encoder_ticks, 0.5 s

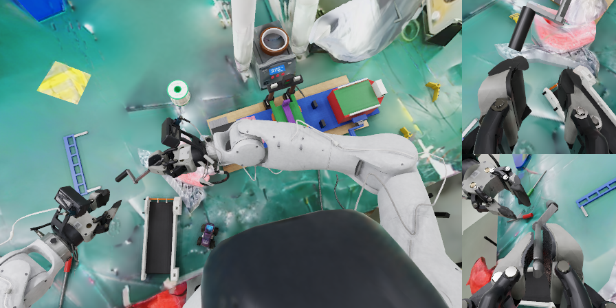R joints -20 -67 0 -85 4 -21 11, 383 181 251, 3 99 -15, 84 -10 -53, 7. L joints -21 16 47 -115 34 -32 5, 332 301 220, 54 -69 -48, -76 -64 7, 26. Camera 193 25 1044, 21 -5 -98, -25 -97 0
1815,1283,2052,1082,2088,1811,2173,7,1807,2227,2582,736,2436,1684,2105,26

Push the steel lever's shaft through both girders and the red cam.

1637,1305,2076,1035,1917,1874,1888,0,1807,2227,2582,736,2437,1684,2105,27
